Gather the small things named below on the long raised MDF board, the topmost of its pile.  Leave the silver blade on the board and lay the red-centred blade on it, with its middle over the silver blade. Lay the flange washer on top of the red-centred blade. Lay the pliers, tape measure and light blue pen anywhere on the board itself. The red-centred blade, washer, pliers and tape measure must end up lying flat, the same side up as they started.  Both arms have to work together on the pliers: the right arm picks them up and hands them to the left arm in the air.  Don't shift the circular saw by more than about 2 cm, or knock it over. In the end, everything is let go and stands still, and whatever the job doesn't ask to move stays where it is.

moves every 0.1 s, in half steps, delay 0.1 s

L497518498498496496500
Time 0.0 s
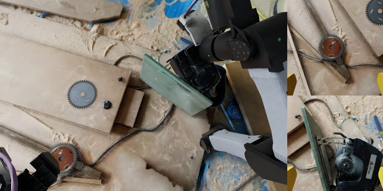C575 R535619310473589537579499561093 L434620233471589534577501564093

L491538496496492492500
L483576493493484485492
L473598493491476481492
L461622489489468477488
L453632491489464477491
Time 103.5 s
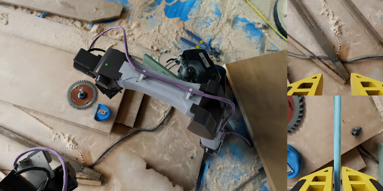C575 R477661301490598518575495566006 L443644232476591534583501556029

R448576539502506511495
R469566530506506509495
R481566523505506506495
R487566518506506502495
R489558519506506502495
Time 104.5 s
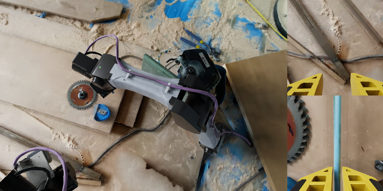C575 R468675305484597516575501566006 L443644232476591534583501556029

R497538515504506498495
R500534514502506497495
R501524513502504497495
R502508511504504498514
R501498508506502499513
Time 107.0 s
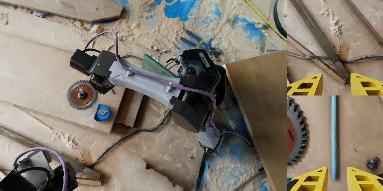C575 R469669307484597520576499565018 L443644232476591534583501556029

R597336488535464506500
R599354502528464503500
R603376514521468498500
R616396534514476498500
R619398540509478504500
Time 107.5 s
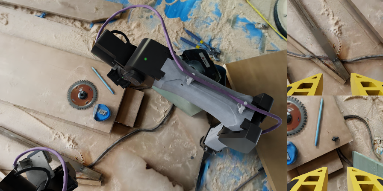C575 R488638308473590535566491575018 L443644232476591534583501556029

R623416548504486512505
R625434555499492519505
R619470560491500523500
R610496566484502526500
R601518569481504530500
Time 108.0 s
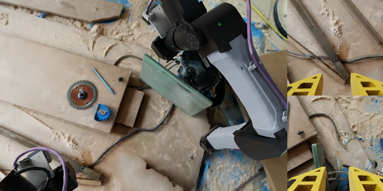C575 R519626324471587539574495567022 L443644232476591534583501556029

R595532570480504532500
R588546577483500534500
R582556585486496534500
R581564587498490530500
R580566591509484529500
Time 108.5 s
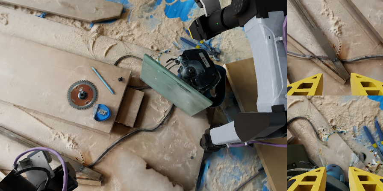C575 R547632340464587534584514553022 L443644232476591534583501556029

R573580584522472521500
R569594579532462513500
R554620563537452507500
R545632554543448501500
R530640548543444499500
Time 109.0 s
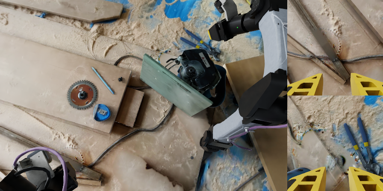C575 R567653351455582535578518560022 L443644232476591534583501556029

R521640547542444496500
R508622547538448495500
R499610539532454496500
R494578533527464500500
R490556525523470502500
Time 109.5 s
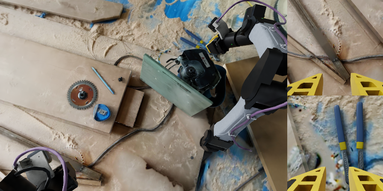C575 R573680355451581532561506579022 L443644232476591534583501556029

R489530519518478506500
R486518512513484506500
R485512507509488509500
R485512504506490509500
R483512503505492511500
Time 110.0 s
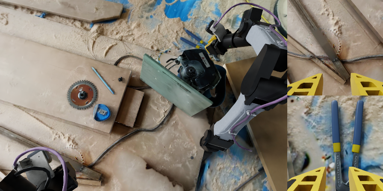C575 R574684357451580534555499583022 L443644232476591534583501556029

R483512503504492512500
R486512500503494510500
R490508500500496507500
R494502501
R498498503
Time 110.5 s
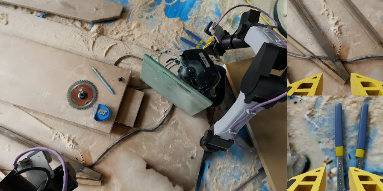C575 R572686357446578533553500585022 L443644232476591534583501556029

R500496503
R500494503
R500494503
R503496502
R503496502
R502496504
R502496504
R502496504
hold
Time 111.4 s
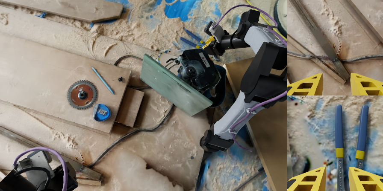C575 R572686357445577533552500585022 L443644232476591534583501556029

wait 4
R501512498
R500522500501498498500
R501534498
R501544496
R499548494
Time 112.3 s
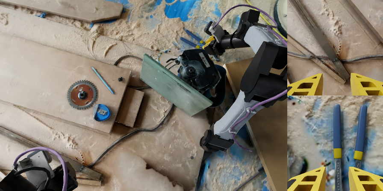C575 R572687358446577534552499585022 L443644232476591534583501556029

R499548492
R498546489
R498544489
R498542489
R498542489
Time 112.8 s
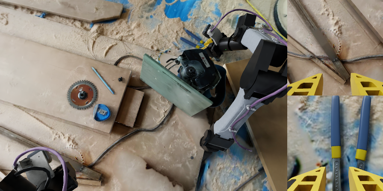C575 R572693359446577534552499585022 L443644232476591534583501556029

R498534489
R496526488
R496520488
R498520486
R496520485
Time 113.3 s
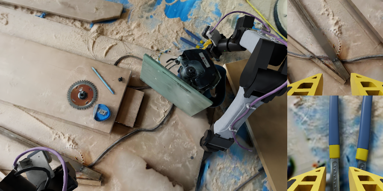C575 R572695359446577535552498585022 L443644232476591534583501556029

R496520485
R499520484496498499495
R500520486494500498495
R502518487494500498492
R503518490494500498495
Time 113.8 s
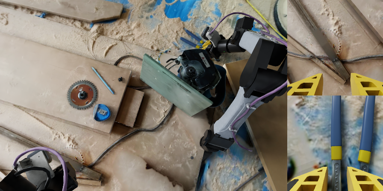C575 R572696359445575535551497586017 L443644232476591534583501556029

R503516490492502497494
R504516491492502497500
R504514491493502500488
R501514491493502500489
R501514491493502500490
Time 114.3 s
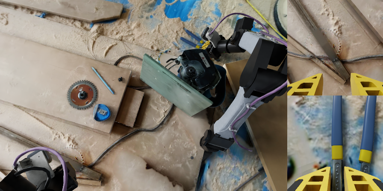C575 R572696359445575535550496586011 L443644232476591534583501556029

R501512491493502500490
R501512491493502500490
R501512491493502500490
R501512491493502500490
R501512491493502500490
R501512491493502500490
R501512491493502500490
R501512491493502500490
R501512491493502500490
R501512491493502500490
R501512491493502500490
R501512491493502500490
R501512491493502500490
R501512491493502500490
R501512491493502500490
R500504493493502500490
R500498493493502500490
R500490493493502500490
R499482494493502500490
R501476496493502500490
R501470496493502500490
R500470497
R500470497
R500472500
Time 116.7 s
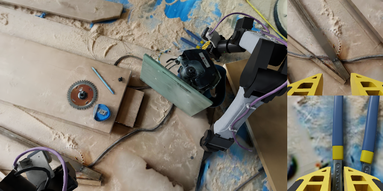C575 R572696358445576534550498586010 L443644232476591534583501556029

R499472502
R499472502
R499472502
R499474502
R499474504
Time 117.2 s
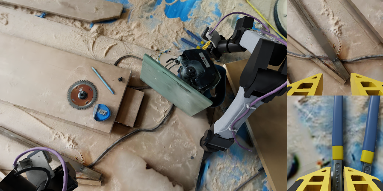C575 R572696357445577532551500586010 L443644232476591534583501556029

R500476507
R500476510507500500491
R499478512507500500491
R499478512510500500491
R500480514510500500491
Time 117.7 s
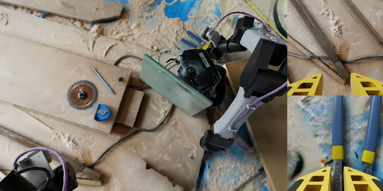C575 R572695356446578530551503586010 L443644232476591534583501556029

R500482514510498500491
R497484515510498503491
R495484514510498503491
R496486512510498503491
R496488512509498504491
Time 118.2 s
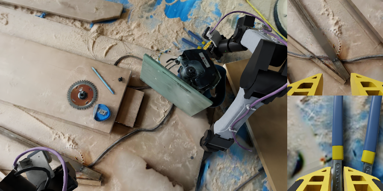C575 R573694357447579531552502585010 L443644232476591534583501556029

R496494509507498505491
R495498507505498503491
R497500505
R499502504
hold
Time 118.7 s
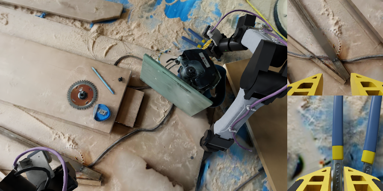C575 R572693358446577533552500586010 L443644232476591534583501556029

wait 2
R500504497
R500504497
R500504497
R500504497
R500504497
R500504497
R500504497
R500504497
R500504497
hold
R500486500
R500468500
R498436499
R499404502
R498364489504498501491
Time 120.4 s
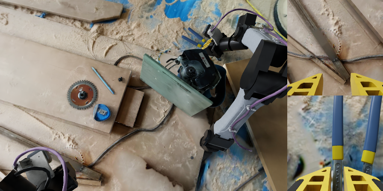C575 R572690358445577533552500586010 L443644232476591534583501556029

R494340474508498503491
R485334455505496503491
R478336445503496507491
R470344442498492506491
R463350439497490505491
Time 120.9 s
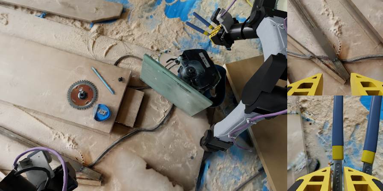C575 R571662355445575538550493586010 L443644232476591534583501556029

R445358436496484502491
R431364428494480501491
R404380417497470498491
R390394407498464496491
R386418394500460493491
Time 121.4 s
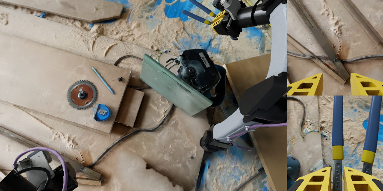C575 R560636348442574534539489591010 L443644232476591534583501556029

R386432392504458491491
R392448386507454490491
R396456387510454490491
R407470382509452491491
R412484379507452493491
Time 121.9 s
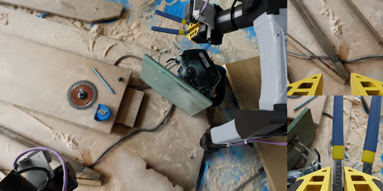C575 R535623328435573519508482598010 L443644232476591534583501556029

R421500373503454492491
R425506368501454491491
R430510367501452488491
R435510368502452487491
R441522372502450487491
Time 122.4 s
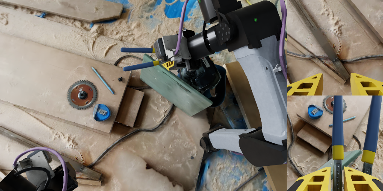C575 R516620302432574499473476593010 L443644232476591534583501556029

R446530373503448485491
R452554382500448486491 L509502504501512498500
R455570391500448486491 L520502507500522497500
R465598418493458485491 L546502515500548493500
R470614439488466486491 L573502522501570488500
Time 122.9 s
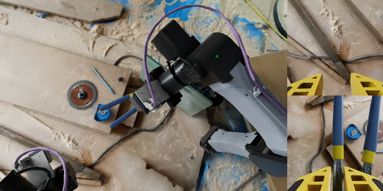C575 R503629275444577471437483575010 L443644232477591534585502553029

R479616460485480487491 L598500531505590486500
R480606469481486489491 L612498533509602484500
R480580480483492493491 L616496534515608486500
R480560486486494495491 L617494532519610487500
R484532491491496499491 L616492531525608486500
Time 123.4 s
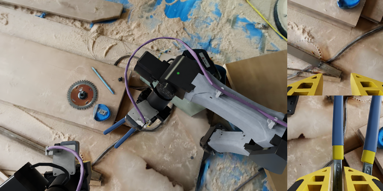C575 R501649267456578456427497568010 L458644237501591542600498502029

R490518490494496498491 L615492528528606485500
R494512491494498498491 L604494523529594486500
R497512490493498495491 L595494518529584486500
R500512490493498495491 L577496509522564486500
R500512490493498495491 L564500504516548484500
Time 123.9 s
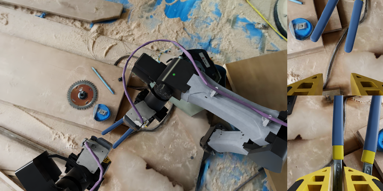C575 R500650267455577456426496567010 L472643243526584547587501450029

R501512491493498495491 L547502499509530484500
R501508496495500497491 L536504494503520485500
R501504498 L529504494500512486500
L527504493499510484500
L527504493499508484500
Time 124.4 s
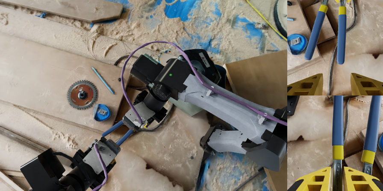C575 R500652266457577453426499567010 L477642244534581548577506436029

L527504493496506485500
L523504492496506488500
L516502494497504490500
L508502496497502493500
L504500498
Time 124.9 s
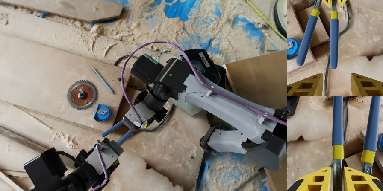C575 R500652266457577453426499567010 L480643244540579546575501433029

hold
hold
hold
hold
L504512512
L508524523502502501500
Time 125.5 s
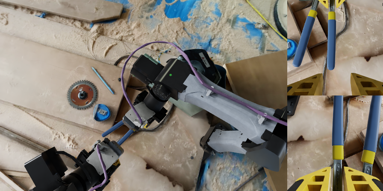C575 R500652266457577453426499567010 L480643244542579545574499433029

L513538536
L510542549503500502500
L504536550507496505500
L501532547507494507500
R497496498 L498530540507492507500
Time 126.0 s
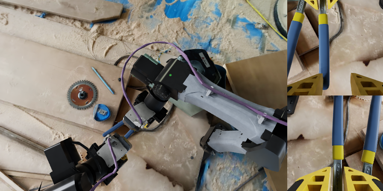C575 R500653266458578454426499567010 L486650247546579541570496429029

R495492497 L497530535503492507500
R493488495497498505491 L491526526501490506500
R493488493495498507491 L488520516498492506500
R494490498 L486514512498492506500
R497496505 L486506512501492508500
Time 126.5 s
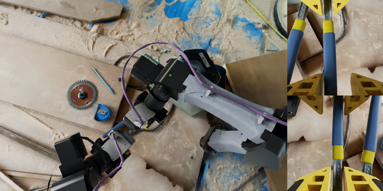C575 R500652265457576451425500567010 L487654250546578543571497429029

R500500507507500497491 L486506512501494508500
R501500508507500497491 L486504512501494508500
R501502508507500497491 L487502511503494507500
R503504507505500496491 L490502507501496506500
R504506505505500496491 L494500505502498504472
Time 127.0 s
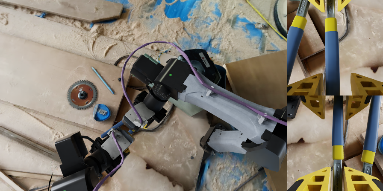C575 R499651265456575452425499567010 L486654251543579544572498431029

R502504504 L498500503502500501472
R502504504 L500500500500500500488
R502504504 L501500498500500500487
R502504501 L501500498500500500487
R502504501
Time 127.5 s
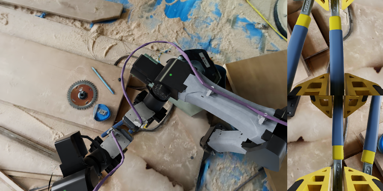C575 R499651265456576453425498566010 L486654252542579544573500431013

R502504501
R502504501
R502504501
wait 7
R502502501498502499514
R502500501498502499509
R502482501498500499508
R500462497 L504492505
R520438490497500505500 L504488508505502496490
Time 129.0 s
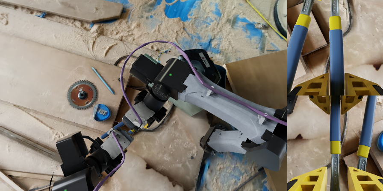C575 R499651267456578455425496566020 L485656251540581542573499432013

R548430480494500508500 L504488508505502496490
R578436470494500513500 L504496508505502496490
R594436464496500519500 L504504508505502496490
R582448460495496521500 L485512521502492497490
R566468456490494515500 L464518536498480499490
